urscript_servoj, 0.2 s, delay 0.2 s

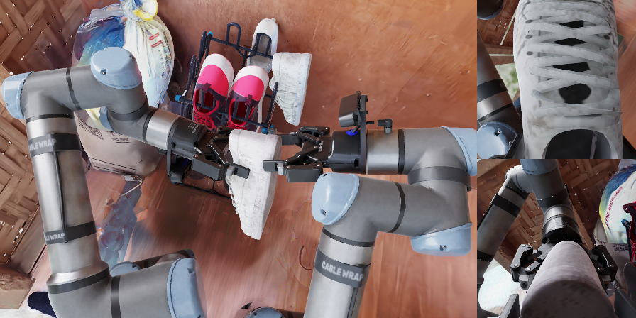R joints -81 -72 -75 -118 155 -54, 288 -50 685, -10 90 -43, 88 -11 -46, 88. L joints -59 -79 -81 -210 36 -22, 275 -32 651, -8 -99 10, 87 -12 -48, 83. Camera 3 -14 1227, 42 2 -91, 28 -95 11
servoj([-1.4093, -1.2642, -1.3078, -2.0527, 2.7024, -0.9455]) # right
rq_move(0) # right
servoj([-1.0330, -1.3741, -1.4196, -3.6580, 0.6327, -0.3790]) # left
rq_move(12) # left

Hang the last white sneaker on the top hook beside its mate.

servoj([-1.3906, -1.2444, -1.3489, -1.9897, 2.7006, -0.9013]) # right
rq_move(126) # left
